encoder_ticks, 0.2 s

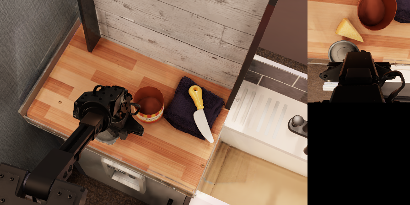R joints 10 2 41 0 49 3, 234 33 59, 0 -3 -100, 12 -99 3, 7. Camera 22 -147 866, 34 17 -93, 45 -89 0
2163,2066,2515,2051,2609,2081,7

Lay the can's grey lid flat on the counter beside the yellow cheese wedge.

2167,2067,2520,2054,2602,2086,0
